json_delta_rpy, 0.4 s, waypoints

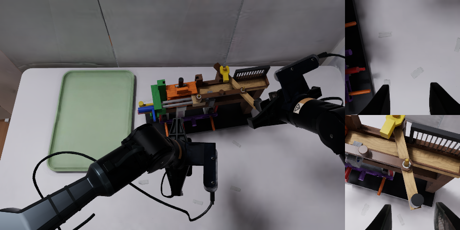R 354 -205 303, 59 23 -77, 42 -91 5, 35. L 242 -26 224, 17 -33 -93, -98 4 -20, 33. Camera 67 12 864, 41 -1 -91, -1 -100 0

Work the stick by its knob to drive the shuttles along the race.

{"right": {"position": {"x": 5.9, "y": -6.1, "z": -18.0}, "rotation": {"roll": -1.5, "pitch": 9.9, "yaw": -1.5}, "grip": 0.36}, "left": {"position": {"x": 0.8, "y": 60.0, "z": -70.0}, "rotation": {"roll": 26.4, "pitch": -1.9, "yaw": -15.7}}}
